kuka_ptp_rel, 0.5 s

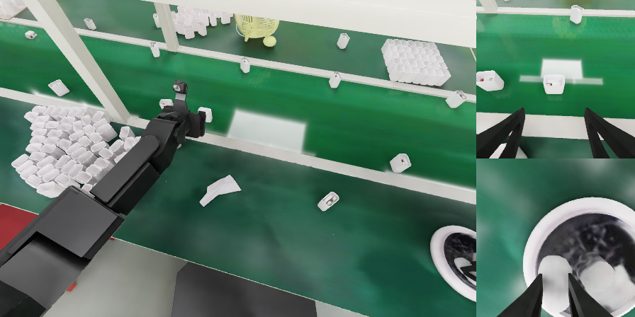R joints -14 88 89 -95 -68 -1 1, 244 -511 43, 26 9 -96, 38 -92 2, 25. L joints 19 -22 -35 86 29 18 -36, 641 164 109, 80 -17 -57, -21 -98 0, 66. Torso joints 40. Base. Camera 218 24 593, 50 1 -87, 1 -100 0

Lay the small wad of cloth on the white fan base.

R: PTP_REL {A1 0.00, A2 -0.09, A3 0.00, A4 0.05, A5 0.00, A6 0.00, A7 -0.03}
R: GRIP(48.3)
L: GRIP(67.2)
